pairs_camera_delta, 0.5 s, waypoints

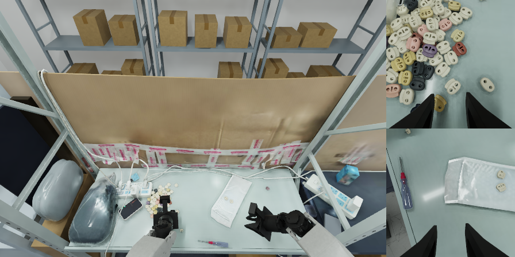R 228 390 789, -61 33 72, 41 -64 65, 30. L -120 399 882, -7 11 99, 100 -6 8, 32. Base. Camera 944, 1 -71 -71

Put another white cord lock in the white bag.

R: grip=+1 | L: position x=+2 y=-3 z=+17 grip=+1 | base forward=+0 left=+0 turn_left=+0.0
